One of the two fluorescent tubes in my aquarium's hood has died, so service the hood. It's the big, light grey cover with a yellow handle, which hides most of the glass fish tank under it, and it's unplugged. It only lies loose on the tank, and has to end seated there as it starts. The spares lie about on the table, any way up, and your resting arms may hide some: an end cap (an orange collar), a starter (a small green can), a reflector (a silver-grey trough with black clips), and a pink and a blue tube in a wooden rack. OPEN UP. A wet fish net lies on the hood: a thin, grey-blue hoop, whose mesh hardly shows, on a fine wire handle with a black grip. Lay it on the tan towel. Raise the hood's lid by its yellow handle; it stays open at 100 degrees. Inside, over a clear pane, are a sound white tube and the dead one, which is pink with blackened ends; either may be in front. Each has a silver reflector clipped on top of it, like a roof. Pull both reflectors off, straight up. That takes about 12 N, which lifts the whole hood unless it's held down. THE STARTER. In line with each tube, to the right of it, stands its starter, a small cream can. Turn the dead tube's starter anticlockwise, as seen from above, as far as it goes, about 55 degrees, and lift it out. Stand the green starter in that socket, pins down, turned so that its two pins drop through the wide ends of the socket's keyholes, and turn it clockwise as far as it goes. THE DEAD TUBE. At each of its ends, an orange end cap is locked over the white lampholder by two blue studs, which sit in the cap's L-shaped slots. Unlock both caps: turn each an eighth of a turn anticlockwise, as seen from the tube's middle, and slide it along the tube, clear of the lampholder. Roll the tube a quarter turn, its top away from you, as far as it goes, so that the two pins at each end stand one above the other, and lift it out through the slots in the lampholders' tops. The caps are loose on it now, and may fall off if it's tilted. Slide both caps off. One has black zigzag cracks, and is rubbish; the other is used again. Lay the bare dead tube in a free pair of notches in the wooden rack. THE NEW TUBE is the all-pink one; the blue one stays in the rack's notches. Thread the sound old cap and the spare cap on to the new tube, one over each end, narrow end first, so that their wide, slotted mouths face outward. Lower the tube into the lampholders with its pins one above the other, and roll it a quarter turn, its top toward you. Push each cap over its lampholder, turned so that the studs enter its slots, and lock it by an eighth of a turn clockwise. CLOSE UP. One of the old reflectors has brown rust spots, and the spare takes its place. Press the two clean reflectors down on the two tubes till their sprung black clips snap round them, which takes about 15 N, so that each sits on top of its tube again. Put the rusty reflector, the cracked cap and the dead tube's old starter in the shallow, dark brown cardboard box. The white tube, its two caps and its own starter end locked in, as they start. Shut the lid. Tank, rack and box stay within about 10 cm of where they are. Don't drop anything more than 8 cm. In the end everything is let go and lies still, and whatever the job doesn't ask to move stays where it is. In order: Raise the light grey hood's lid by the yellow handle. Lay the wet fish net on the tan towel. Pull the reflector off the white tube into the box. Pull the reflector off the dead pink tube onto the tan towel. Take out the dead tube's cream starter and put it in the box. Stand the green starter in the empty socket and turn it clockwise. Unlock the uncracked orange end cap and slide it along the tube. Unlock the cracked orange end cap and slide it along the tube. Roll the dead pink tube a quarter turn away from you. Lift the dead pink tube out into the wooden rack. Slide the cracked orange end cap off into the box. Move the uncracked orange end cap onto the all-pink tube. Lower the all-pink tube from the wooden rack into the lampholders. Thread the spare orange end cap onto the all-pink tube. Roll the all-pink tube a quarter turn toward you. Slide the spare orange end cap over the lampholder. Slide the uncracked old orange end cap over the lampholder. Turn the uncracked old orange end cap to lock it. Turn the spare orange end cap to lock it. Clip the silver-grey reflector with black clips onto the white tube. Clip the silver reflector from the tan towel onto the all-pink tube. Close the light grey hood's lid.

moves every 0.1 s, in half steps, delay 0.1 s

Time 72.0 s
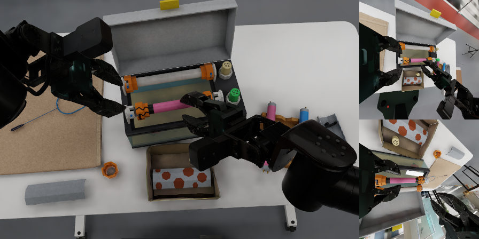C566 R499674333439556556489424564036e610623252 L468655330548587515519507402052e390605256

hold
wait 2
R491506507
R482512514
R484514516
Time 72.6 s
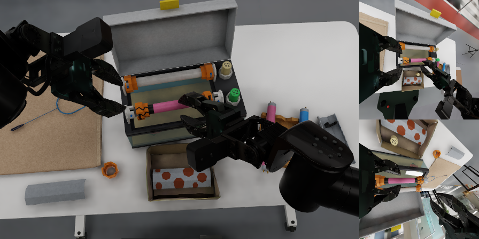C566 R497675334439556556489424564036e608624253 L468655330548587515519507402052e390605256

R488510515
R490508513502498500500
R491506509
R493506509
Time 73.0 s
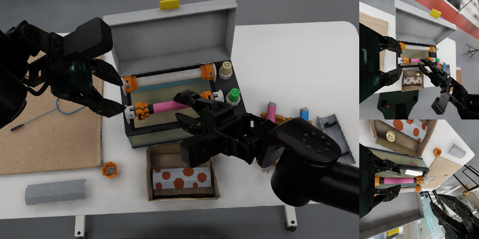C566 R495677336438555556489423563036e606625255 L468655330548587515519507402052e390605256

R493504507
R495502505500500500495
R499500504500500500495
R500500502500500500490
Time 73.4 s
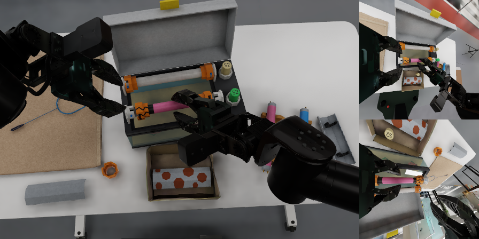C566 R494677337438555556489423563033e605626255 L468655330548587515519507402052e390605256

R502500502500500500490
R500500502500500500490
R500500502500500500490
R500500500500500500490
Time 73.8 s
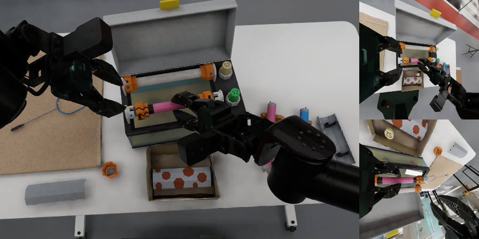C566 R494677337438555556489423563024e604626255 L468655330548587515519507402052e390605256

R500500500500500500490
R500500500500500500495
R500500500500500500495
R500500500484500498495
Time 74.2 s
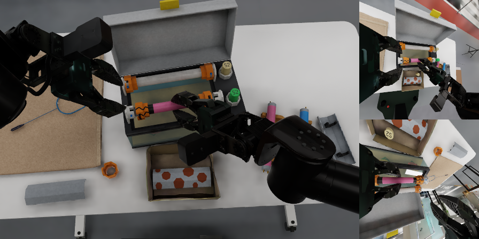C566 R494677337438555556489423563023e604625256 L468655330548587515519507402052e390605256

R500502498469500494505
R500500500461500493500
R500500500461500493500
R500500500463500493500
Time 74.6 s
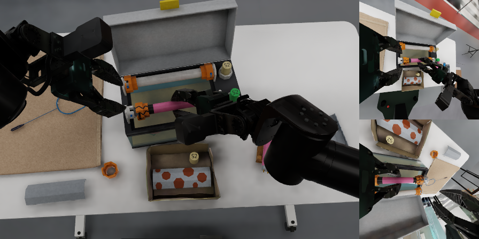C566 R494677337441570540485442580023e600623262 L468655330548587515519507402052e390605256

R500500498463500493500
R500500498461500493500
R500500500461500491500
R500500500461500491500
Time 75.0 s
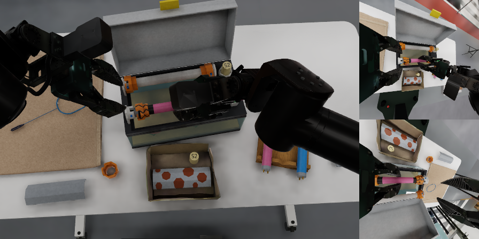C566 R494677337445582518482468593023e593619270 L468655330548587515519507402052e390605256

R500500500461502493500
R500500500461502493500
R500502500463500493500
R500502500461500491500
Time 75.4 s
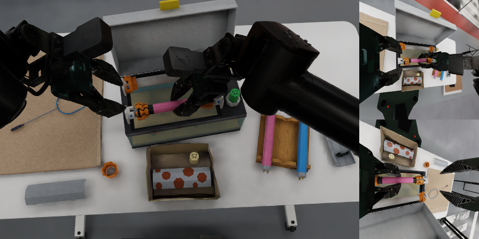C566 R494677336450586494482496598024e583614277 L468655330548587515519507402052e390605256

R500502498461500491500
R500502500478500495500
R500502502494502499500
R500502498498500500514
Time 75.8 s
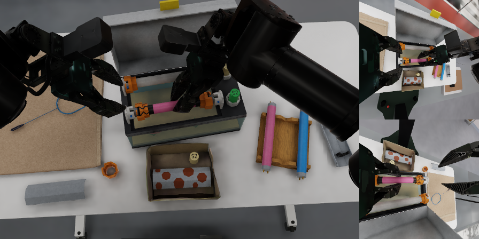C566 R494677336453586480482513597024e574611282 L468655330548587515519507402052e390605256

R500500498498500500510
R500500498500500500507
hold
hold
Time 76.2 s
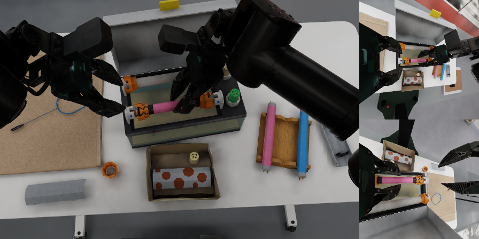C566 R494677336453586479482513597032e574611282 L468655330548587515519507402052e390605256

hold
hold
R502502502516500504500
R500500502531500506500
R501500496537500507500
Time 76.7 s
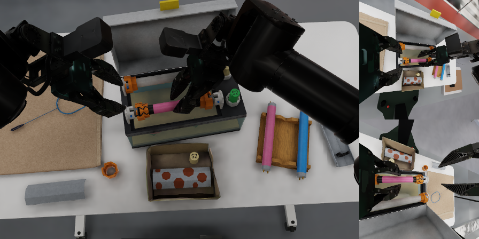C566 R494678337451587490483502598032e579613279 L468655330548587515519507402052e390605256

R495498493539498509500
R497500494537498507500
R497500494537498507500
R495498493537496509500e542534455
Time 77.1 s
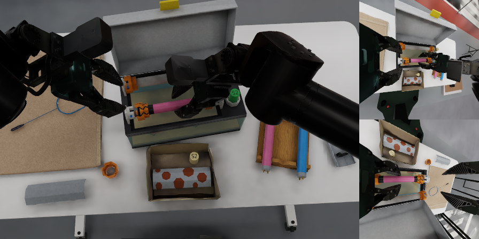C566 R494678338447583514483473595032e591618272 L468655330548587515519507402052e390605256

R497500492537498509500e541534453
R495500491537498509500
R495500491537498507500
R497502494537498507500
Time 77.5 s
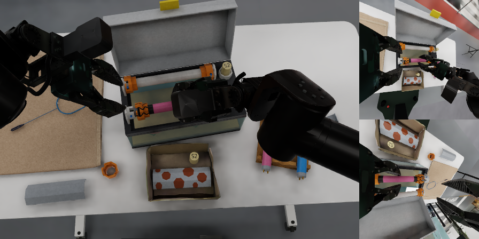C566 R494677338442573537486447583032e599623263 L468655330548587515519507402052e390605256

R497502494537498507500
R499502494535498507500
R499502494531498506500
R499502492520498505500
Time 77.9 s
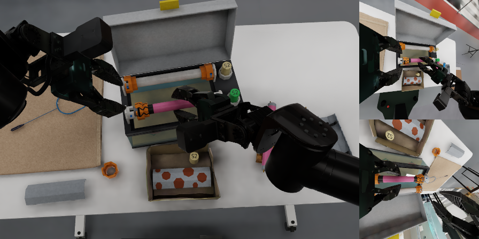C566 R494677338439558554488426566032e603626256 L468655330548587515519507402052e390605256

R497504492510500501500
R496500497504500501495
R496500497500498500495
R496498499500498500490
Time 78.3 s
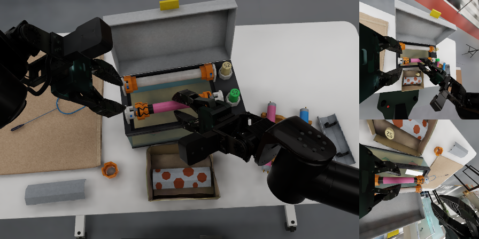C566 R494677338438555556489423563029e604627254 L468655330548587515519507402052e390605256

R498498500500500500490
R498498500500500500490
R498498500500500500490
R498498500500500500495
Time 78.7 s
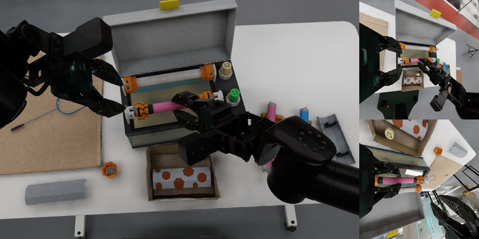C566 R494677338438555556489423563023e604627255 L468655330548587515519507402052e390605256

R498498500500500500495
R498500498484500498495
R498500498469500494505
R500498500463500493500
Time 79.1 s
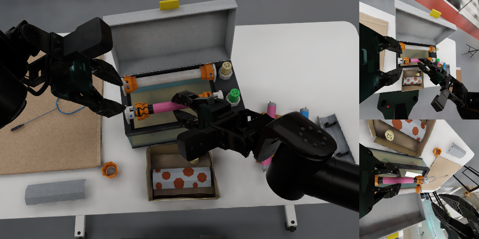C566 R494677337440563549487431572023e602625257 L468655330548587515519507402052e390605256

R500498500463500493500
R500498500463500493500
R498498502463500493500
R498498502463500493500
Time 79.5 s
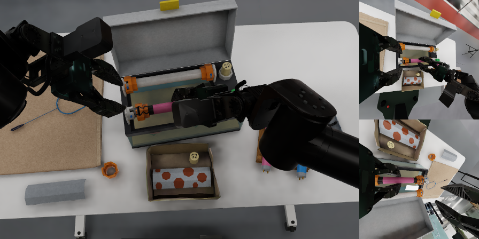C566 R494678337443577529484455588024e597622265 L468655330548587515519507402052e390605256

R498498502463500493500
R500498502461500493500e453486538
R500498502461500493500e449484538
R498498502463502493500
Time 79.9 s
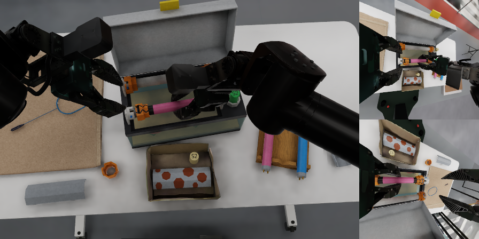C566 R494678336448585506482482597024e587618273 L468655330548587515519507402052e390605256

R498498502463502493500
R498498502461500493500
R500498502461500493500
R498498502478500497500
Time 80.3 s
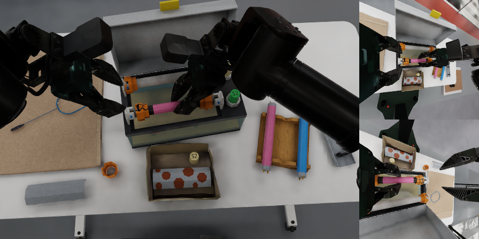C566 R494678336453586481482511598024e577614279 L468655330548587515519507402052e390605256

hold
hold
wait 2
R500492502508500501500
R500484502516500502500
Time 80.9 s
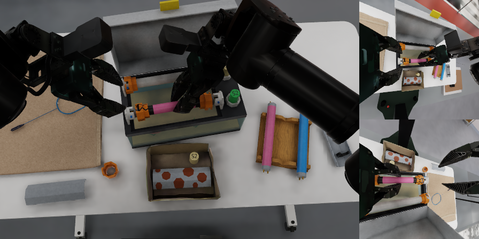C566 R494677336453586480482512598024e574612281 L468655330548587515519507402052e390605256

R498470500512500502500
R498462498
R500446500
R500434500
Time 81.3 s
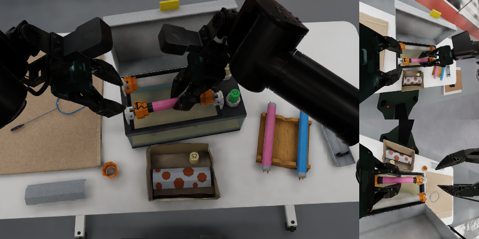C566 R494671336452587485482507598024e577611281 L468655330548587515519507402052e390605256

R500456502
R502484502
R504500499
R504502497
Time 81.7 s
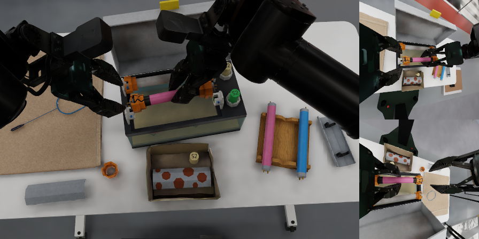C566 R493665336452586486482506598024e578608282 L468655330548587515519507402052e390605256

R504502497
R504502499
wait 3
L512528504506500501500
L525554507514498502500
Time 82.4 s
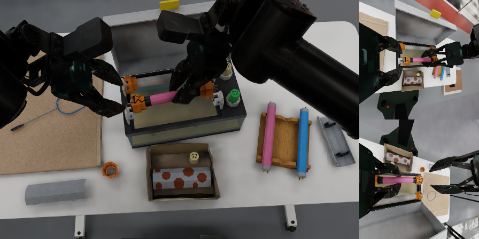C566 R494665336452586485482507598024e578608281 L468657332547586518519510402052e391606256

L531558498510500501500
L525544495
L514524500
L506514499
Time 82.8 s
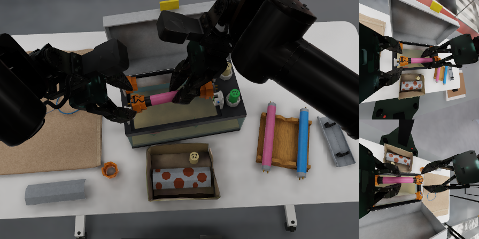C566 R494665336452586485482507598024e578608281 L473665332547586522519514403052e392610255

L502504500500502500495
L502502500500502500495
L500502500500500500490
L500500500500500500490
